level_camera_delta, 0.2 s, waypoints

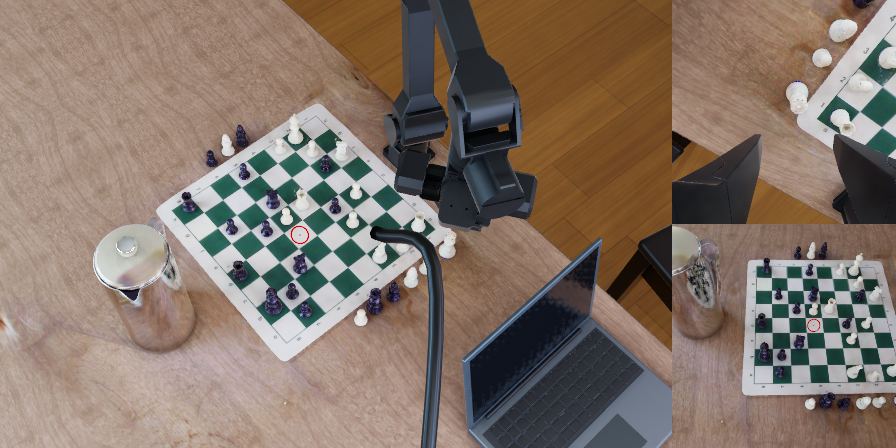R 180 974 601, 4 100 1, -96 3 27, 43. Camera 1099, 0 86 51, 100 0 0

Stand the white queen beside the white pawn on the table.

done
